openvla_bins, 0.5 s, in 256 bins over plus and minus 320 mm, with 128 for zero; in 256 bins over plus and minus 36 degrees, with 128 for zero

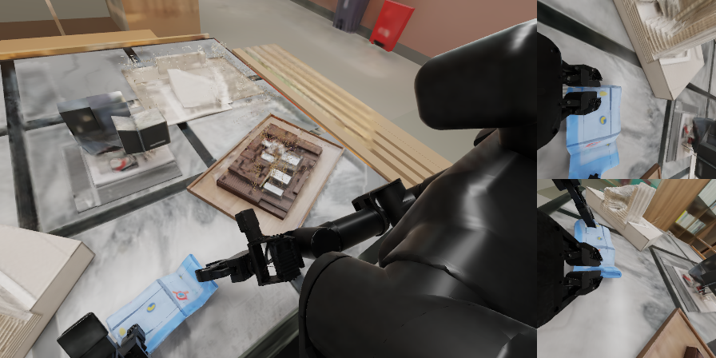R -175 251 633, -84 30 45, 45 -4 89, 9. L -327 363 521, -53 20 82, 66 -51 55, 9. Camera 732, 13 -64 -75

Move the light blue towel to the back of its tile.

128 121 119 128 128 128 0 130 119 121 128 128 128 0
